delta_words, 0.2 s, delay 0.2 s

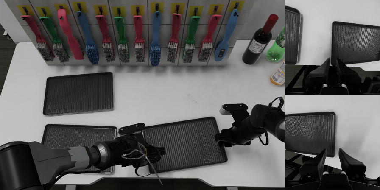R 251 797 233, -20 98 0, 97 20 13, 37. L -14 796 184, 19 97 14, 97 -21 16, 20. Camera 853, -3 89 46, 100 3 0

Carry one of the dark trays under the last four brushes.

R left 1 down 8 near 7 tipnear 1 open 1 L down 4 tipaway 0 close 1
